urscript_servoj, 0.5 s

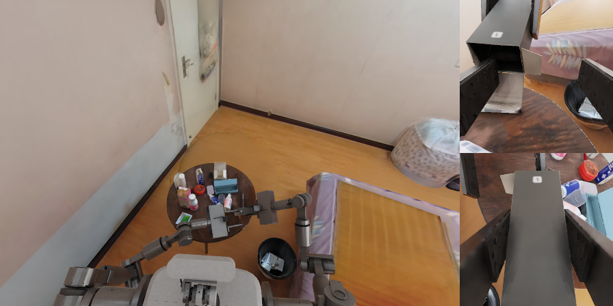R joints 139 -76 -97 -86 61 106 -76, 516 -164 739, 21 67 -71, 91 13 39, 37. L joints -105 -92 151 -102 -18 38 28, 485 -111 710, 36 -89 -30, -90 -24 -37, 66. Camera -114 -56 1858, 69 1 -72, 5 -100 3
servoj([2.4344, -1.3339, -1.6871, -1.5009, 1.0631, 1.8545, -1.3305]) # right
rq_move(154) # right
servoj([-1.8319, -1.6042, 2.6292, -1.7821, -0.3214, 0.6619, 0.4939]) # left
rq_move(75) # left

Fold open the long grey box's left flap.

servoj([2.4352, -1.3352, -1.6881, -1.5030, 1.0662, 1.8597, -1.3293]) # right
rq_move(185) # right
servoj([-1.8569, -1.5972, 2.5891, -1.7804, -0.4351, 0.6880, 0.5932]) # left
rq_move(77) # left
